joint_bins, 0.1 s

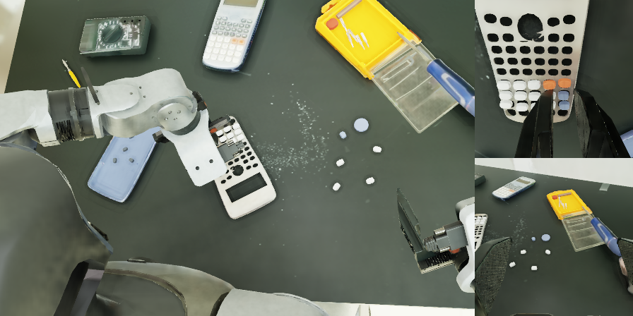R joints 21 -20 -68 -37 30 43 72, 171 -278 162, 89 36 -27, 37 -93 -2, 82. L joints -91 36 -96 1 0 10 -68, 259 34 23, -1 0 -100, -49 87 1, 15. Camera 10 -214 702, 32 27 -91, 9 -96 -25

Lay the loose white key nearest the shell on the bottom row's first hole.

128 116 134 137 126 124 137 131 126 129 129 127 127 127 126 49
